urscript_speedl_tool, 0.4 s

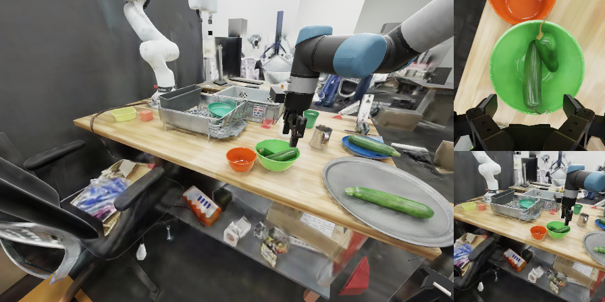R 212 266 498, 0 100 0, 5 0 100, 85. Camera 386, 1 54 84, 100 -2 0

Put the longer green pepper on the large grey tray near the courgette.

speedl(in_tool([0.005, 0.004, 0.029, 0.00, 0.00, 0.00]), a=5)
rq_move(84)
